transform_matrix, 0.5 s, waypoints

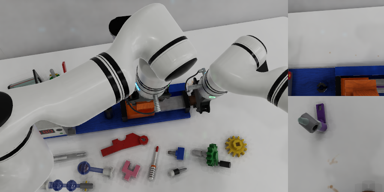R 459 -136 36, 27 2 -96, -96 -1 -27, 26. L 425 0 146, 26 1 -96, 1 -100 0, 54. Camera 110 55 785, 45 -7 -89, -15 -99 0
right matrix: 0.011 -0.962 0.272 0.459 -1.000 -0.006 0.018 -0.136 -0.016 -0.272 -0.962 0.036; gripper: 0.026
left matrix: 0.965 0.012 0.263 0.425 0.010 -1.000 0.007 0.000 0.263 -0.004 -0.965 0.146; gripper: 0.054

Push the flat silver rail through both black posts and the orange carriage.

right matrix: 0.011 -0.962 0.272 0.459 -1.000 -0.006 0.022 -0.129 -0.019 -0.272 -0.962 0.036; gripper: 0.000
left matrix: 0.965 0.015 0.260 0.421 0.011 -1.000 0.020 0.004 0.260 -0.017 -0.965 0.158; gripper: 0.056
